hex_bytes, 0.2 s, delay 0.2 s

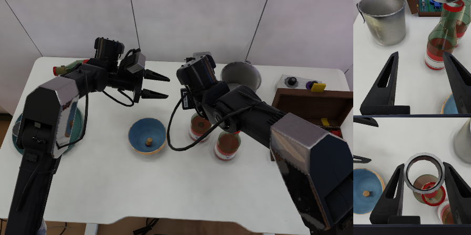R 57 576 392, -10 71 69, 99 0 15, 45. L -36 619 434, 96 26 -5, -5 0 -100, 55. Camera 790, 0 88 48, 100 0 0

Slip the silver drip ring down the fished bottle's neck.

7C28427F178E840874FFF80080080080080080071C
